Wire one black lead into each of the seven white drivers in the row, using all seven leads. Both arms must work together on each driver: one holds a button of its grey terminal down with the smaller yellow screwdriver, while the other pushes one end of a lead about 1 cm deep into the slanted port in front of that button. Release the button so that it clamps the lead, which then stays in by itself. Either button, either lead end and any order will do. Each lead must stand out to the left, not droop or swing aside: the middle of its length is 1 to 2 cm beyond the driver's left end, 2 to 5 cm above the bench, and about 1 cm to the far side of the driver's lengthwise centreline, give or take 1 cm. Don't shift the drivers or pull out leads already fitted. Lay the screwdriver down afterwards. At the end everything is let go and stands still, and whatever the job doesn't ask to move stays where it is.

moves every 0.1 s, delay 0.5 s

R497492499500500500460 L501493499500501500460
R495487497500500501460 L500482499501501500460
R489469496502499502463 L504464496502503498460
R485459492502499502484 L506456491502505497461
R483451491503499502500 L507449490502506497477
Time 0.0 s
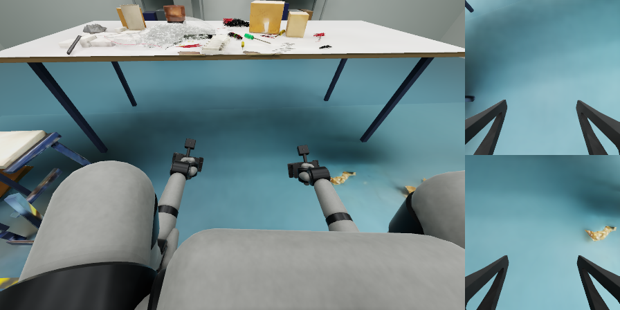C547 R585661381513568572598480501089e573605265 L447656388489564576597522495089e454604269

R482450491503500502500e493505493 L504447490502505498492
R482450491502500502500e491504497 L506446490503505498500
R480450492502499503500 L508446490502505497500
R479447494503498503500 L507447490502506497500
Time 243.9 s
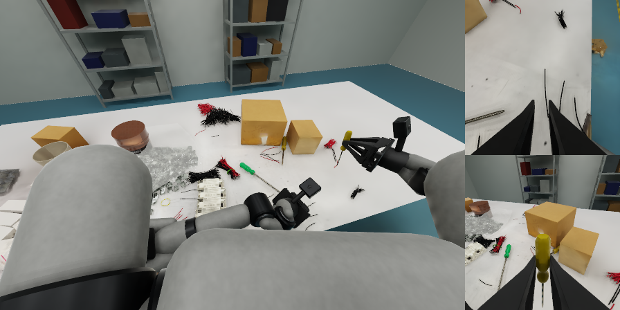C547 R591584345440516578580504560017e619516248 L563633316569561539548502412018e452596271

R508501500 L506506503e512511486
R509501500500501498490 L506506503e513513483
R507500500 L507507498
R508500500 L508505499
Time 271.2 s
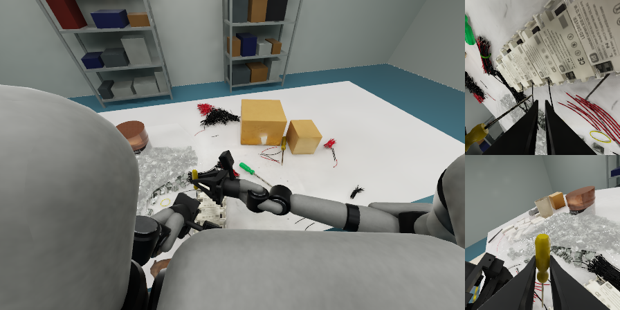C547 R472605323403504524524537590017e595581275 L471626309513583555457554428008e413525255

L499502499
L500502499
hold
hold
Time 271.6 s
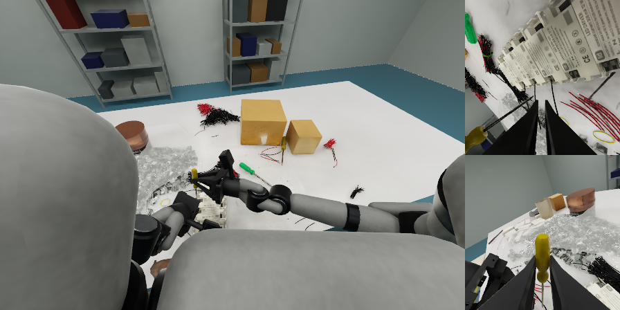C547 R472605323403504524524537590017e595581275 L471626310513582555457555428008e414524256

hold
hold
R507500502 L503501500498499498510
R514498503501502499490 L507501501497499496510
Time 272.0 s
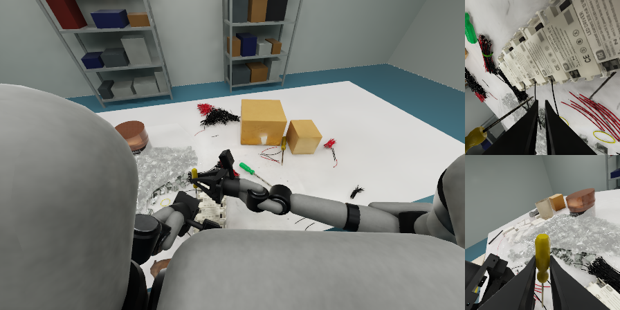C547 R472604323403503524524537590017e595581275 L471626310513582555457555428008e414525256

R526497505502503498490 L513500502495499492507
R534497507502505497490 L517499504494498489500
R535499508502505497490 L518499503495498489500
R535499507501505497490 L518500501495498489500
R536497507501505496490 L519500501494498489500e502500508
R538496508502505496490 L521499503494498488500e503500510
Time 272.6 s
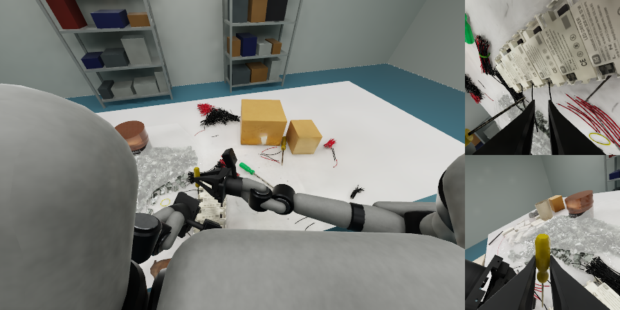C547 R475603323403503526525536590017e598579274 L472627309514584552460553426017e414525256

R524499506502504498490 L513498505497500493500
R524500504501503498490 L511498505497500493500
R529497504501504498490 L514499505495499491500
R538497507502505496490 L516500505494498489500
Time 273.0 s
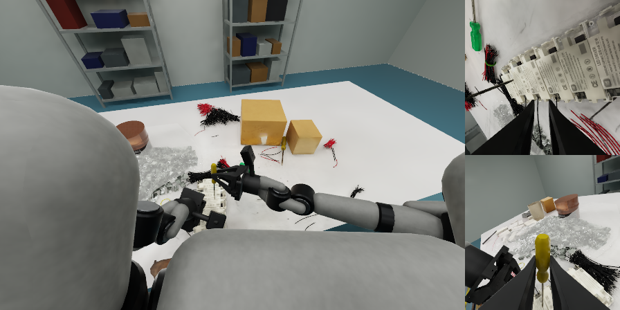C547 R488601325405505532532534589017e606571270 L478627310525585546471552420018e413525257

R524500505501503497490 L511503500496499493500
R523498504501502498490 L511503500496499493500
R528496504501503498490 L515502501494499490500e503503510
R538496507502505496490 L518500503494498489500e503504512
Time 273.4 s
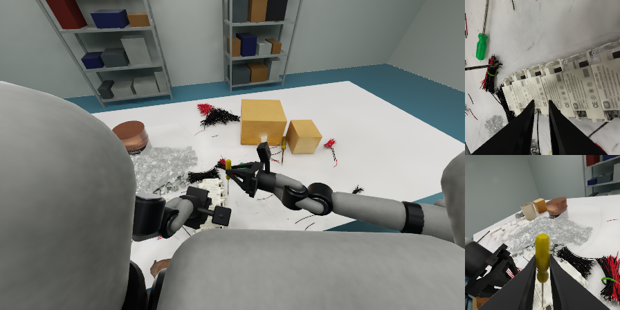C547 R499598327408507538538531587017e612563267 L484626311535584541479550416018e414525260

R523499504502503497490 L511498505498499494500
R522499503502502498490 L516499503497500493500
R528497505502504498490 L520500504495498491500
R538497507501505496490 L525501501494498489500
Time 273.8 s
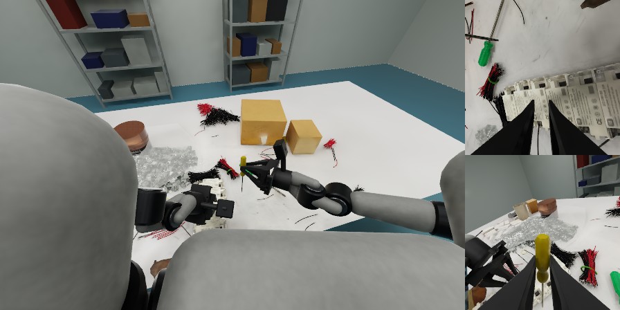C547 R512596330411510545545528585017e617553262 L490626312546582534489544411018e414527262

R523498504501503497490 L516502498496499493500
R522497504502502498490 L520502499496498495500
R528497505502504498490 L530502499495497493500
R537497507502505496490 L541502497494497491500
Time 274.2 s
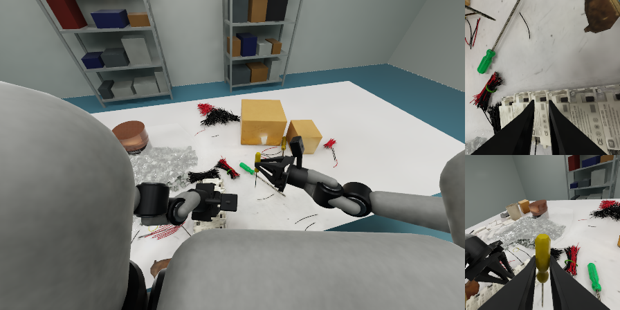C547 R521595331414511549550525583017e619546259 L495625313552579532494541409018e415528265

R523499504501502497490 L526502497496498494500
R523499505501502497490 L526501497497498495500e507514514
R528498505501504498490 L531501498495497494500e510520517
R536497507502505496490 L541500496494498492500
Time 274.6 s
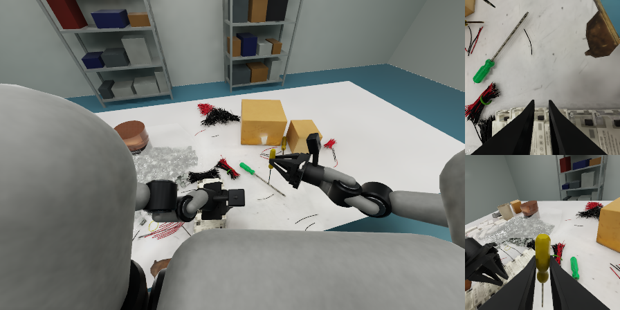C547 R532593334417512555556522580017e620538256 L503625313558576528501534406018e416533269

R525500504501503497490 L527501497496498494500
R524499505501503497490 L526503497496497495500
R530497506502504497490 L531503498495496494500
R537496507502505496490 L541501497494497492500
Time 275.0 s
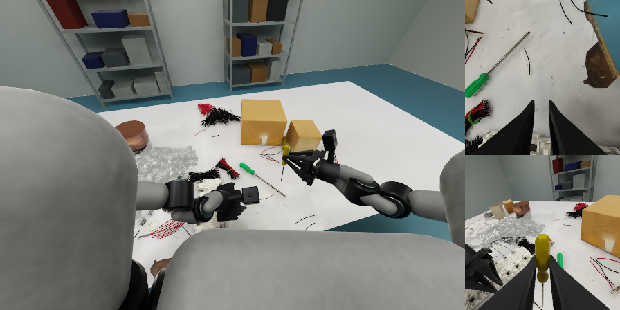C547 R544590336422513561562518576017e621531252 L516626311564572525508527404018e419541275

R525499504501503497490 L528501497496498494500
R523498504501502498490 L527502498496498495500
R529497506502503498490 L531503498495496494500
R536496508502505496490 L540501496494496492500e519545500
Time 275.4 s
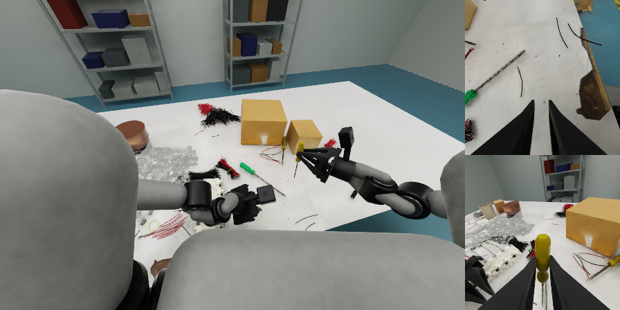C547 R554589338425515565567516573017e620526250 L526626310568570524513520403018e422549280

R524498504501503497490 L528501495495498494500e512536494
R524497504501503497490 L527505496496498494500
R531497506502504497490 L532507498496498494500
R538495508502505496490 L538508499495498494500
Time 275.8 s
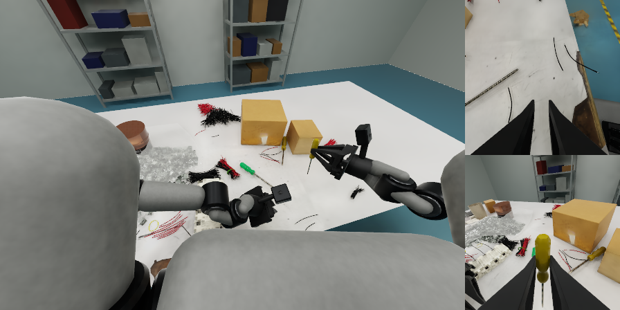C547 R565588340430515569571512569017e620522248 L538627309572566522518513403018e428559284

R523498504501502497490 L524504500497498496500e517530492
R518498503501501498490 L519508502e515528489
R520498503501502498490 L518514502
R522498504501503498490 L520513501
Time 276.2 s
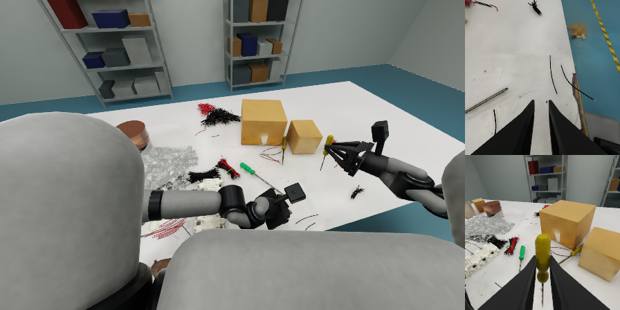C547 R576586342435516574576509565017e619519247 L550628308576562521523505403018e434572283

R517498503501502498490 L516509505
R514499503 L513508503499500498500e512517491
R511499502501500499490 L510506502e509517489
R510499501501501499490 L508506500
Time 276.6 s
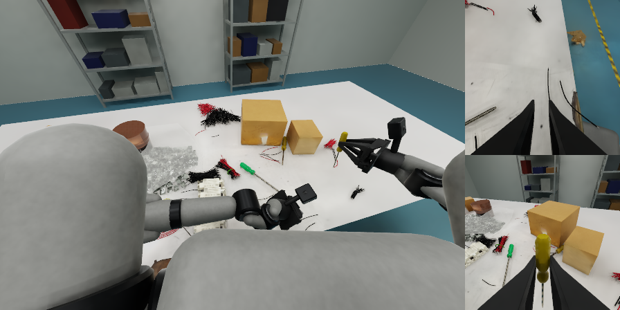C547 R588585344440517578580505560017e619517246 L560633308577560521526501403018e443583282

R508500501 L507506500
R508500501500501498490 L506506503
R508500501 L507506502
R508500501 L507506502e507512492
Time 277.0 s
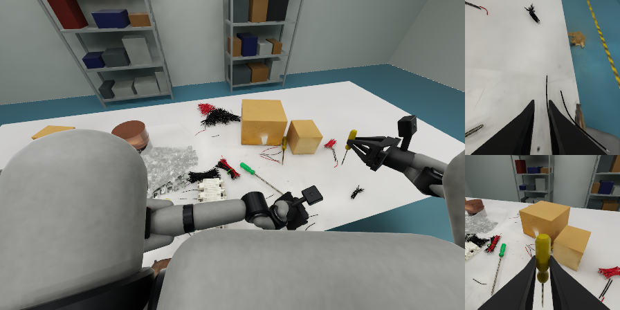C547 R593584345443517580582503558017e618516246 L565635310578559521526501403018e447587281

R507501501 L505504502e505511490
R503501500 L503502500
hold
R501502499
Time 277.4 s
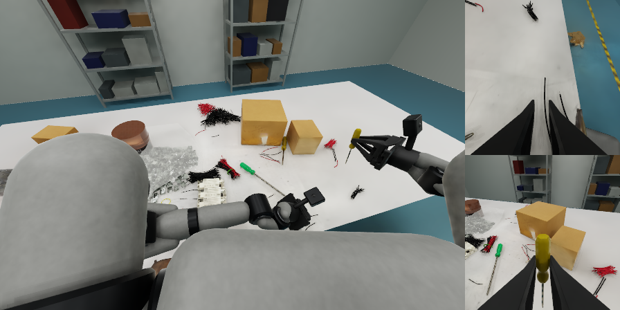C547 R596583346444517581582502557017e618516246 L567638310578560521526500403018e450590279

R501502499
R501502499
hold
hold
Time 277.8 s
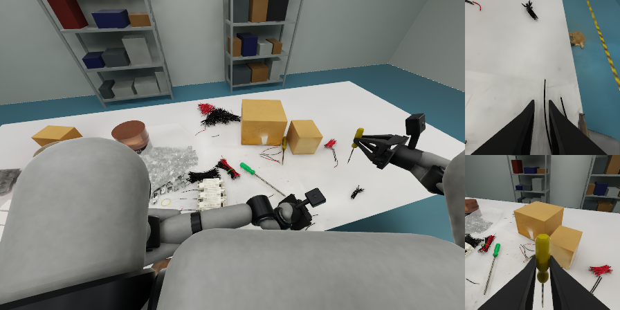C547 R597583346445517582583501556017e618516246 L569639310578559521526500403018e452592277

hold
hold
L503504499
L505507498
